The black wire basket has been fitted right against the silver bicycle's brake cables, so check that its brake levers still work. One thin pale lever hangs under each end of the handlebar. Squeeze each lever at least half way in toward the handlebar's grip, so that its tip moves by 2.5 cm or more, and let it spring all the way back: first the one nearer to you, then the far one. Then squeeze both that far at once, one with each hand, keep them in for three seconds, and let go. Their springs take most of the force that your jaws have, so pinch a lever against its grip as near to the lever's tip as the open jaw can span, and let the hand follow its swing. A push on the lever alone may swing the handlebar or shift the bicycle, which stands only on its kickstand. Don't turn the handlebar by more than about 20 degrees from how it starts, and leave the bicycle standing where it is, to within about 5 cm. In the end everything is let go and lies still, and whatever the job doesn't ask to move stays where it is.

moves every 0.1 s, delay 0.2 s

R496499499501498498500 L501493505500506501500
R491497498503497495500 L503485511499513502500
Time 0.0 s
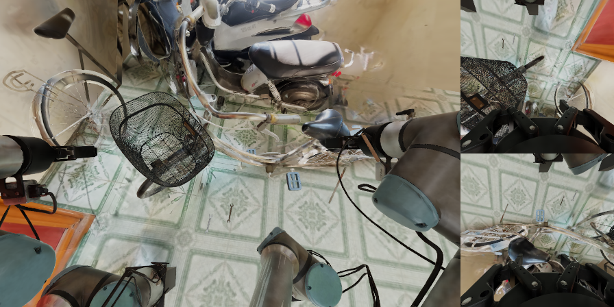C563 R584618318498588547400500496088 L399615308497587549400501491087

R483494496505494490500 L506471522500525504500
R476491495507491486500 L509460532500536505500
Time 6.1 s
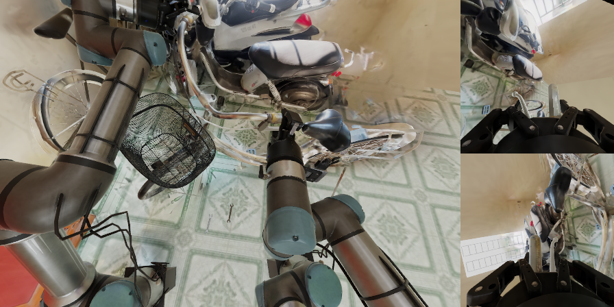C563 R536601327516528595478594475059 L475585406587540529544411491087

R500497500
R500498500
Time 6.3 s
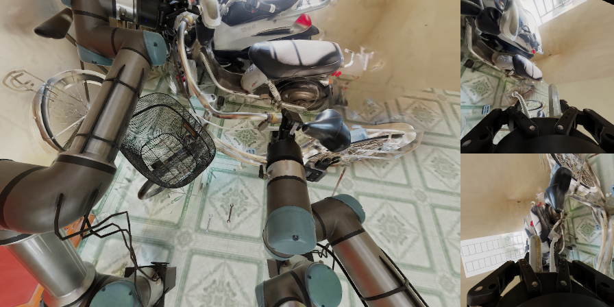C563 R536601327516529594478594475058 L475585406587540529544411491087

R500498500
R500498500
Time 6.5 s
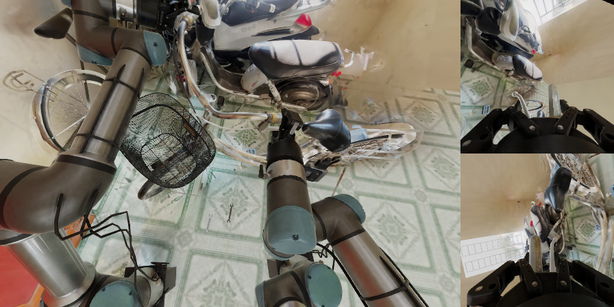C563 R536601327516529594478594475058 L475585406587540529544411491087

R500498500
R500498500
R499499500
R499501499
R498504498501500500514
R498506498501500500508
R497509497501500500518
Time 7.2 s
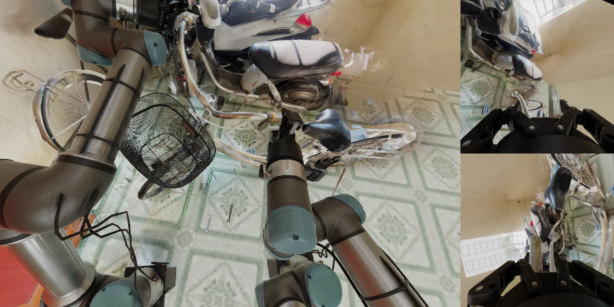C563 R536601327516529595478594475057 L475585406587540529544411491087

R497511498500500500518
R497511500500499500527
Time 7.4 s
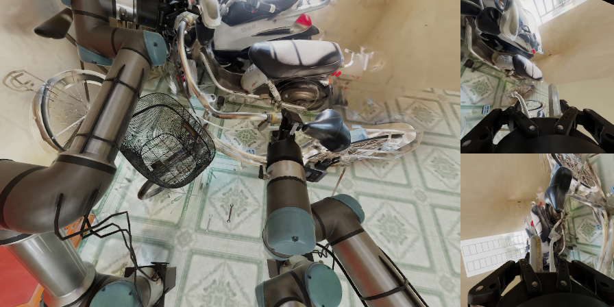C563 R536601327516528595478594476059 L475586406587540529544411491087

R497510503500498500522
R498509503500498500514 L498500502
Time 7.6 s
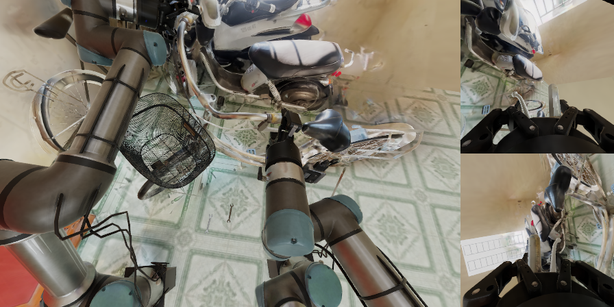C563 R535601327515527595477595477070 L475586406587540529544411491087

R499508503499498499513 L497499503500498500500
R500508502 L497499503
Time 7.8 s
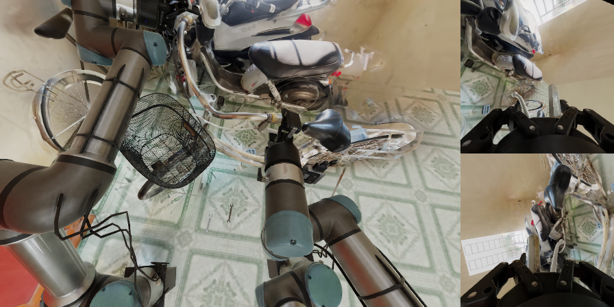C563 R535602327514526595477595477081 L475586406587540529544411491087

R500508501 L497499503
R500507501 L497498503
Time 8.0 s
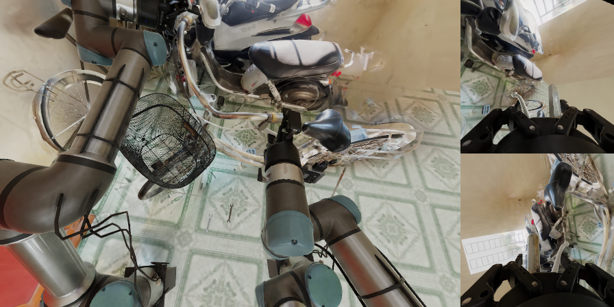C563 R535602327514526596477595477088 L475586406587540529544411491087

R500507500 L498497501501499500489
R500507500 L498495501501499500489
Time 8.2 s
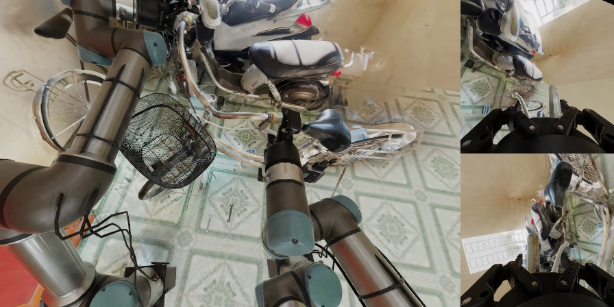C563 R535602327513526596478595477088 L475585406587540530544410492087

R500506500 L498494500501499500489
R500504500 L498493500
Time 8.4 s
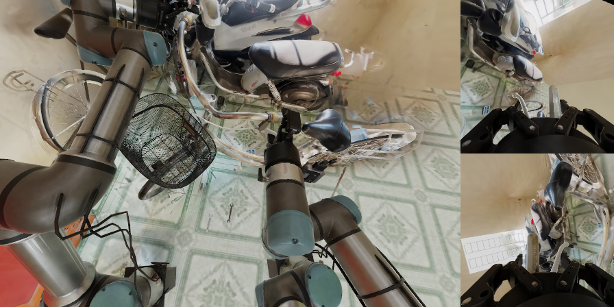C563 R535602327513526596478595477088 L475585407587540530544411492087

R500502500 L499493499
L499495499
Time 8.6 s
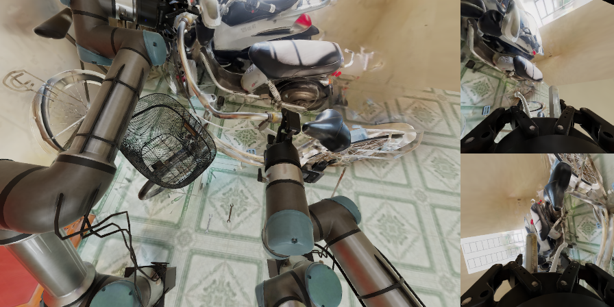C563 R535603327513527595478595476088 L474585407587540530544411492079

L499494499500500500490
L499493498500500500490
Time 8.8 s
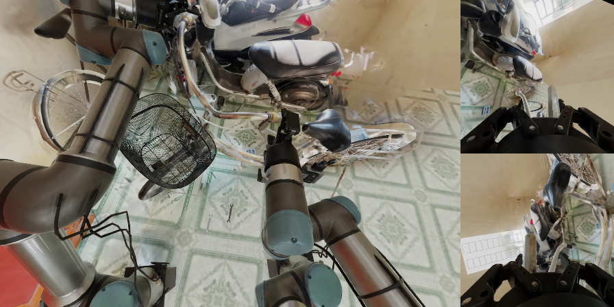C563 R535604327513527595479595476088 L474585407587540531544411492077

L500492498500500500490
L500492498
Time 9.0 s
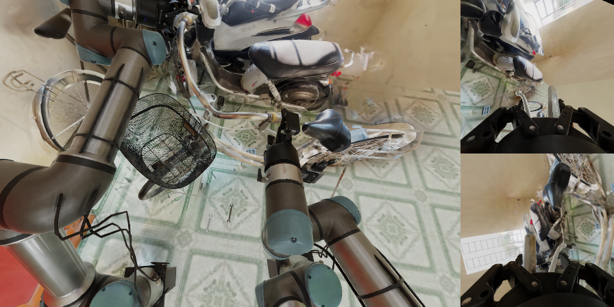C563 R535604327514528595479595476088 L474585407586540531544411492077

L500493498500500500495
L501495499
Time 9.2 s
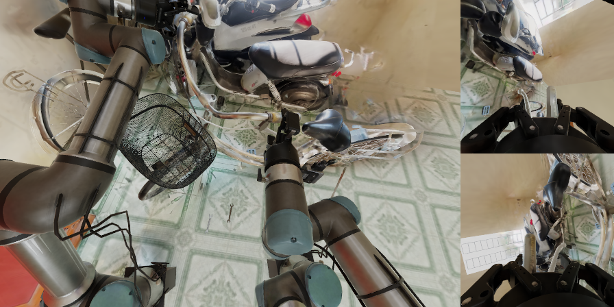C563 R535604327514528595479595476088 L474584407586540531544411492069

L501494499501500500460
L501494499501500500460
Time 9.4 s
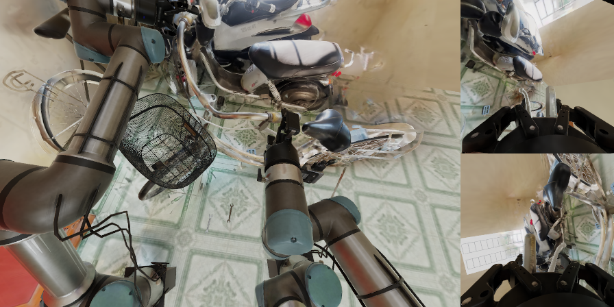C563 R535604327514528595479595476088 L474583407586540531544411493067

L502493498501500500460
L502493498
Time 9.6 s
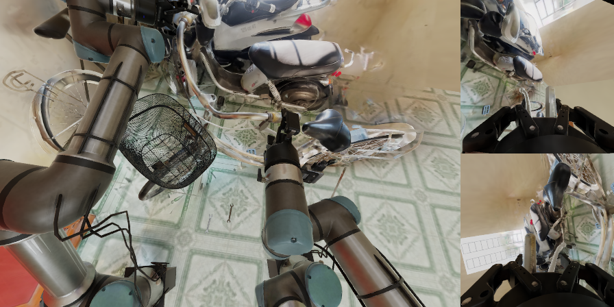C563 R535604327513528595479595476088 L474583407586540531544411493067

L502496499500500500460
L502498499500500500460
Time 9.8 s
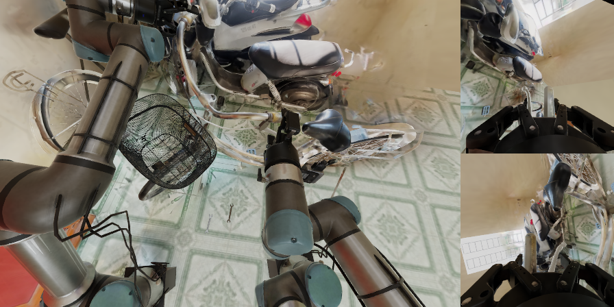C563 R535604327513527595479595476088 L474582407586540531544411492058

L502498499500501499460
L502498499500501499460
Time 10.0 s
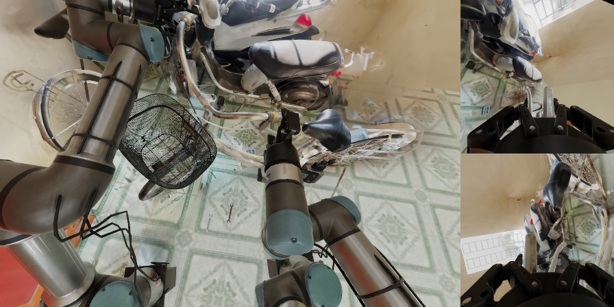C563 R535604327513527595478595476088 L474582407586540531544411492057

L502498499
L502498499
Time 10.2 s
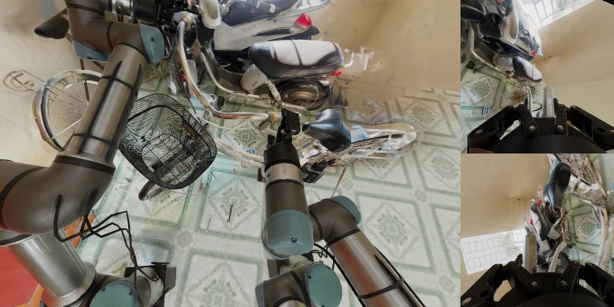C563 R535604327513527595478595476088 L474582407586540531544411492057

L502498499
L502498499
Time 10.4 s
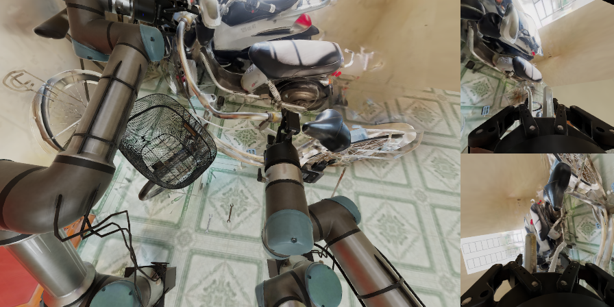C563 R535604327513527595478595476088 L474582407586540531544411492056

L502498499
L502498499
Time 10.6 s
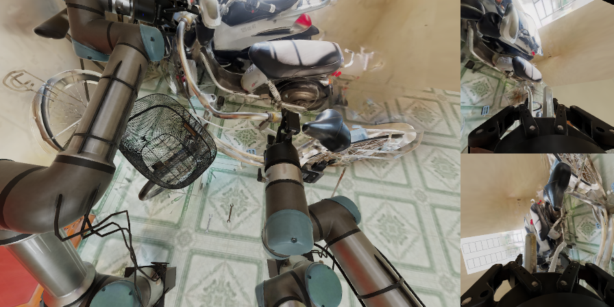C563 R535604327513527595478595476088 L474582407586540531544411492056

L501498499
L501498499
L501498499
L500501499501500500514
L499503499
L499504499
